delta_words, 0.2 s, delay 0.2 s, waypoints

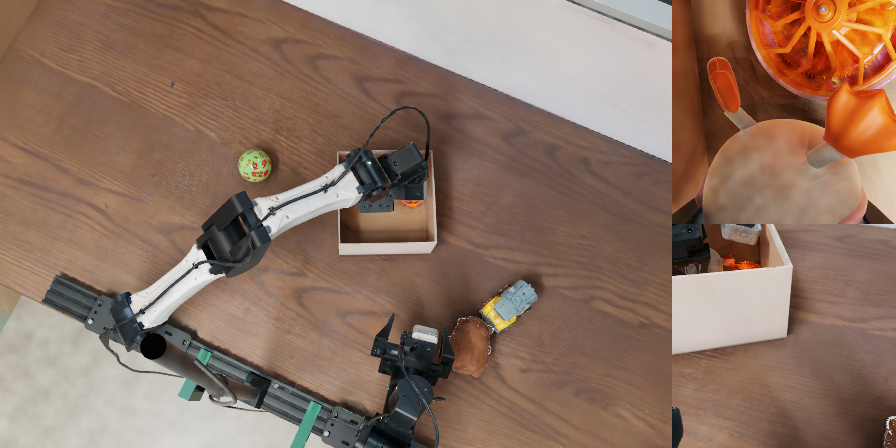R 144 1300 143, 24 39 89, 97 -3 -25, 91. L 80 1396 431, 10 96 26, 3 26 -97, 49. Camera 1428, 0 97 25, 100 0 0

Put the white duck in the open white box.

R right 0 L right 2 up 2 tipaway 0 open 20
